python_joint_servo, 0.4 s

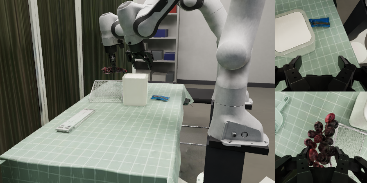R joints 15 32 -6 -90 -9 117 122, 671 -164 183, -4 -20 -98, -47 87 -16, 48. L joints -9 -8 -7 -140 -36 127 62, 421 36 239, -12 -45 -89, -98 19 4, 75. Camera 59 1199 446, 31 -91 -27, -95 -32 0
right.servo_j([0.265, 0.567, -0.098, -1.565, -0.157, 2.043, 2.126])
right.gripper.move(0.048)
left.servo_j([-0.166, -0.132, -0.125, -2.437, -0.633, 2.216, 1.088])
left.gripper.move(0.075)

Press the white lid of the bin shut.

right.servo_j([0.387, 0.715, -0.103, -1.351, -0.215, 1.941, 2.295])
right.gripper.move(0.038)
left.servo_j([-0.120, -0.233, 0.004, -2.524, -0.746, 2.033, 1.375])
